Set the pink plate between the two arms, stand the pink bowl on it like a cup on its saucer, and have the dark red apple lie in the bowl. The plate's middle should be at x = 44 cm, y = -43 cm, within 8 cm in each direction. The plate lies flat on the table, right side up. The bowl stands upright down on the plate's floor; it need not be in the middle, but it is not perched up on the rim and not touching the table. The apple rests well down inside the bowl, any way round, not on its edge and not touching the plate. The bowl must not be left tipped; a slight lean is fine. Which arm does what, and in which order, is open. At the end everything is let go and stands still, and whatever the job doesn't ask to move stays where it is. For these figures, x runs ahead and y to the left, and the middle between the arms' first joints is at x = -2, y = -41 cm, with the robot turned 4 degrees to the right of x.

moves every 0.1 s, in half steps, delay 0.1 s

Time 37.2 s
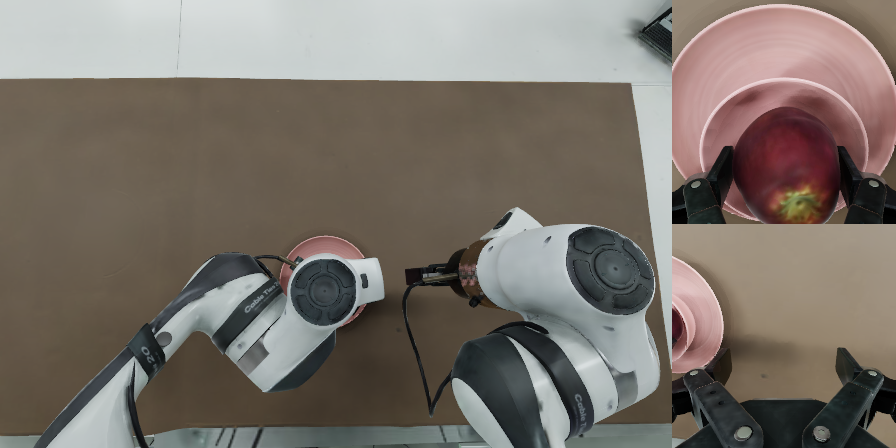C581 R549654249492600499599508508088e599553143 L499677244499600500581501441073e425563163

L498502499500498500514
L498502499500498500512
L498502499500500500512
L498502499500500500507
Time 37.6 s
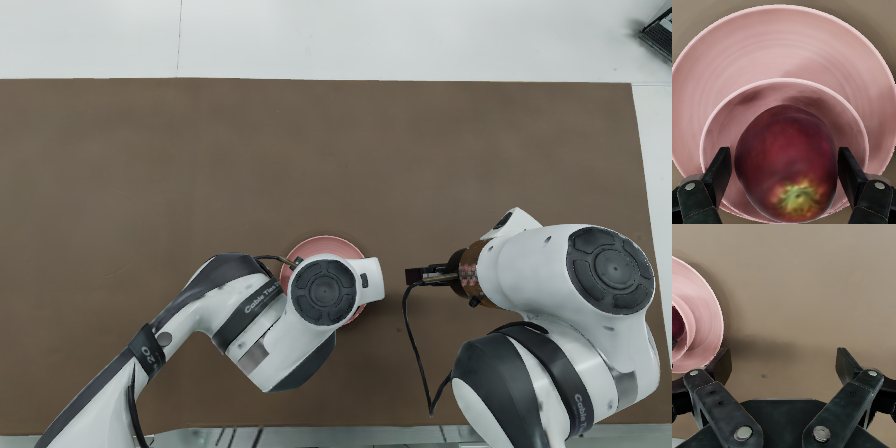C581 R549654249492600499599508508088e599553143 L499677244500600500581501442086e425563163

hold
L497502498
L497502498
L497502498
L497502498
L497502498
L497502498
L497482498
L498464499
L494426498
L491390498
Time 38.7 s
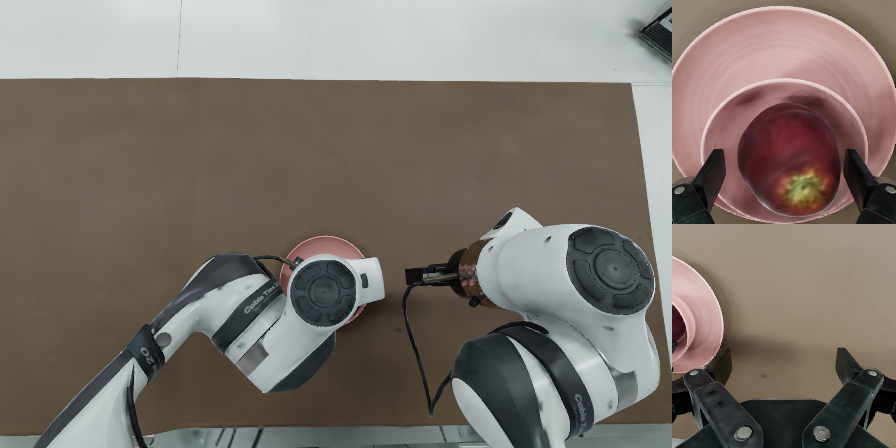C581 R549654249492600499599508508088e599553143 L499675244500600501581501442085e424562161

L465368493
L443360488
L418376484
L405392481494502498500
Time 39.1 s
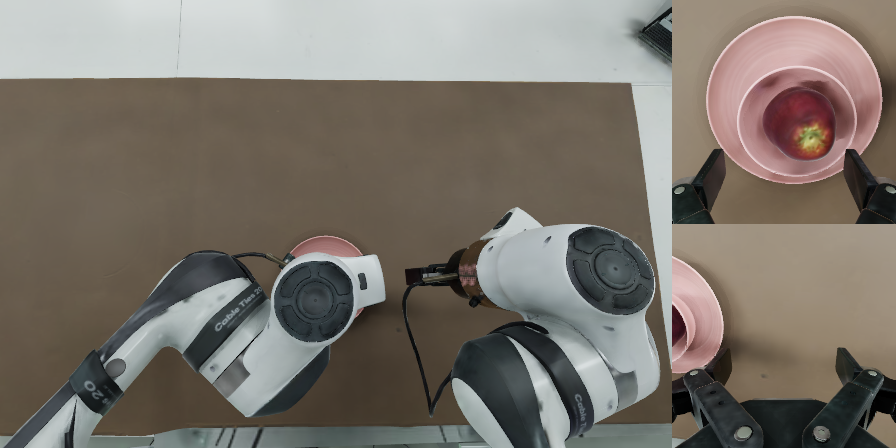C581 R549654249492600499599508508088e599553143 L493657245498600504582504443085e419559155

L416422477492504497500
L430444472491504495500
L458470472491506495500
L478486473491506495500
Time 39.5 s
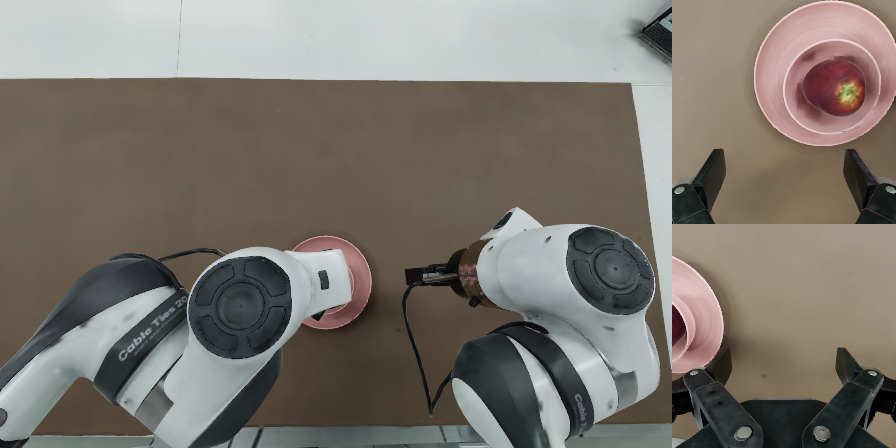C581 R549654249492600499599508508088e599553143 L482647245498600504583504444085e414556148

L493494474492506497500
L499498476492506497500
L499496479492506497500
L501494480492506497500
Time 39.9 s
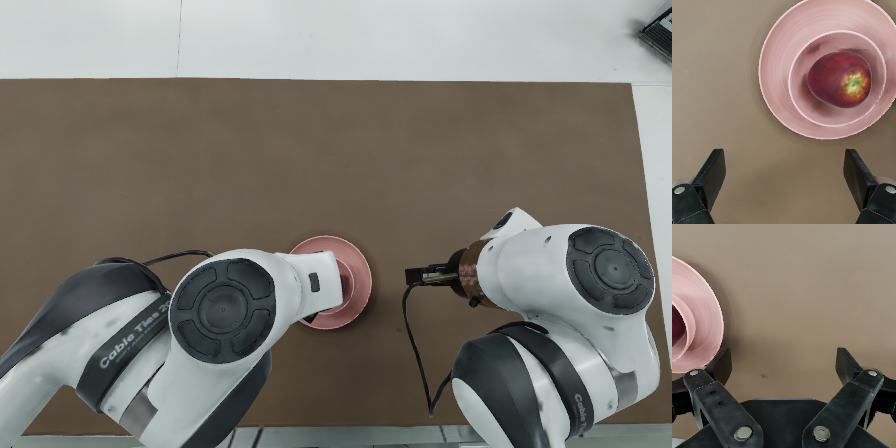C581 R549654249492600499599508508088e599553143 L481647245498600503583504444085e413556147

L501492480492504497500
L501492480492504497500
L501492480492506497500
L501492480492506497500
L501492480492504497500
L501492480492506497500
L501492480492506497500
L501492480492504497500
L501492480492504497500
L501492480492506497500
L501492480492504497500
L501492480492506497500
L501492480492504497500
L501492480492504497500
L501492480492506497500
L501492480492504497500
L501492480492504497500
L501492480492506497500
L501492480492504497500
L501492480492504497500
L501492480492506497500
L501492480492506497500
L501492480492506497500
L501492480492504497500
L501492480492504497500
L501492483494504495500
L501492486495504496500
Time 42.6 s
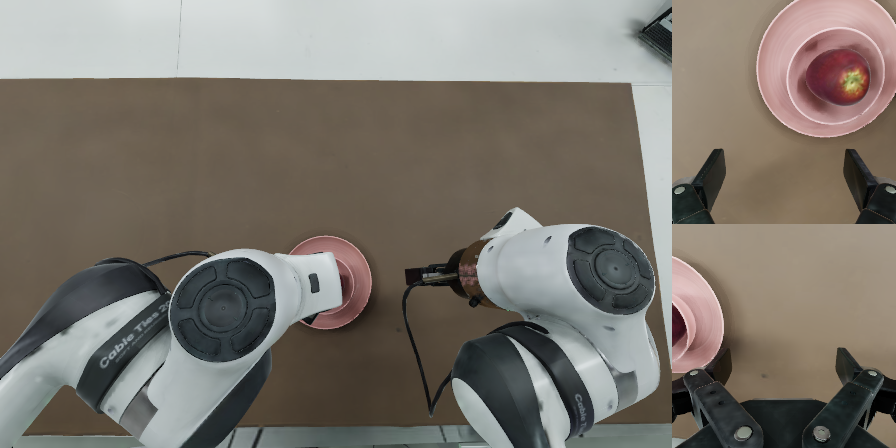C581 R549654249492600499599508508088e599553143 L481647244498600502583503444085e413556147

L500492487495504496500
L498492486495504496500
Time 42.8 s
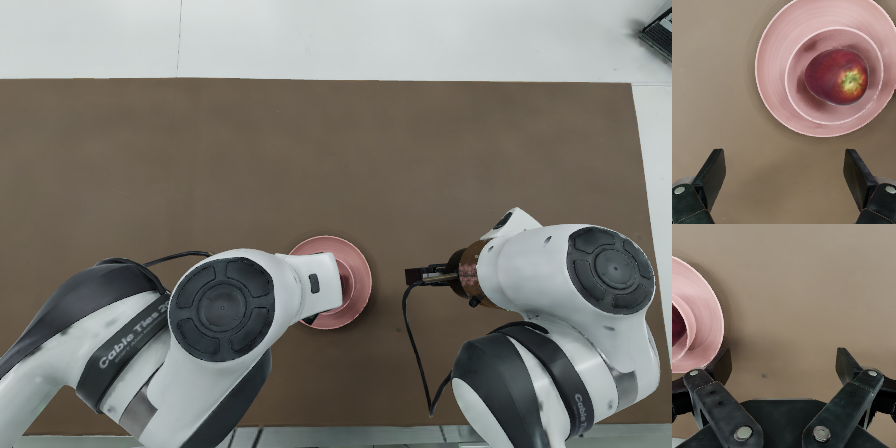C581 R549654249492600499599508508088e599553143 L481647244498600502582503443085e413555147

done
